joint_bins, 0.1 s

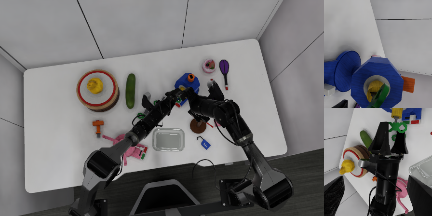R joints 23 85 -80 16 56 69, 341 -121 301, 44 43 -78, -65 -45 -61, 77. L joints -43 122 -74 10 -28 -95, 419 -101 135, 63 -71 -32, 21 -24 95, 83. Camera 65 2 1257, 27 -3 -96, -13 -99 0

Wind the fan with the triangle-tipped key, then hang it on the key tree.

128 128 128 128 128 128 201 128 128 128 127 128 129 205
